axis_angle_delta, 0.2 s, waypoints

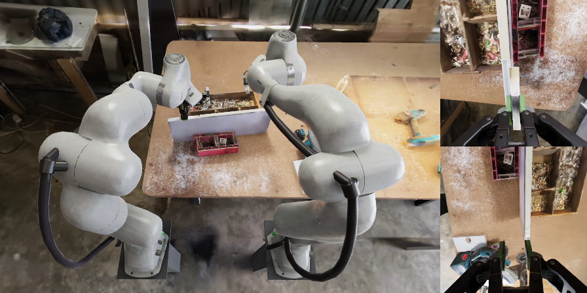R 506 -197 310, 1 0 -100, 99 14 1, 35. L 478 150 234, 0 0 -100, -99 -14 0, 13. Camera -186 10 1229, 46 -1 -89, 1 -100 2

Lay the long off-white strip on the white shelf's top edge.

right gripper: 3.4
left position: 1.2 -0.1 -1.2; rotation: 0.01 -0.85 0.52 0.1; gripper: 0.0
